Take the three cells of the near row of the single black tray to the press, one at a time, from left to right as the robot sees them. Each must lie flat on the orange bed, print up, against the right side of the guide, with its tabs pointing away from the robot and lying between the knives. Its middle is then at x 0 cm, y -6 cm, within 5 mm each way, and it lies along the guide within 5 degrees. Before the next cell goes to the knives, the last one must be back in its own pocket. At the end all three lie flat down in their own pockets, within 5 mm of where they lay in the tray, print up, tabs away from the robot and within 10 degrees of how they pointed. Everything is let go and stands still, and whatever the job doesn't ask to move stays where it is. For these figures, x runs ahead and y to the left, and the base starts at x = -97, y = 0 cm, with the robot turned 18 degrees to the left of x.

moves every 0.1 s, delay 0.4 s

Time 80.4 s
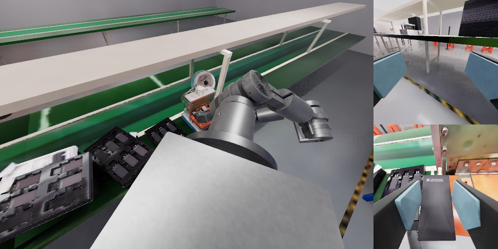C550 R529656402451567556579508560041e616581335 L388704174408502539539499592082e458640145 E433550

R503500502
hold
hold
hold
hold
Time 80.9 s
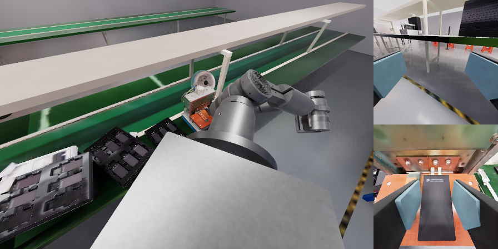C550 R545658417460570559583501556041e616575340 L388704174408502539539499592082e458640145 E433550

R500505500
R499510501
R499511501500500499500
R499510501
R499506501
R500505501
R500507501
R499507500500500499500
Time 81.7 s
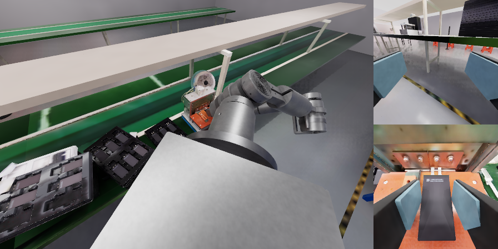C550 R544662418460571558583500556041e616578340 L388704174408502539539499592082e458640145 E433550

R500504500
R499503502
R497504503
R497504502
R498503502
